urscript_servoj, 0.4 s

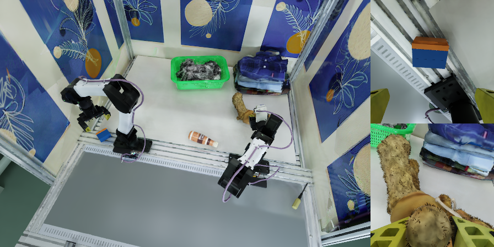R joints -27 20 4 -8 -35 -28, 239 -319 125, 92 17 -35, 26 -94 23, 37. L joints 82 73 55 -76 -1 26, 24 482 125, -4 -6 -100, 83 -56 0, 91. Camera -502 -85 981, 58 12 -81, 20 -98 0
servoj([-0.4683, 0.3527, 0.0749, -0.1428, -0.6172, -0.4955]) # right
rq_move(154) # right
servoj([1.4270, 1.2698, 0.9600, -1.3226, -0.0128, 0.4616]) # left
rq_move(6) # left

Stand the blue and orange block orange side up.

servoj([-0.4720, 0.3372, 0.0992, -0.1820, -0.6210, -0.4976]) # right
rq_move(70) # right
rq_move(4) # left
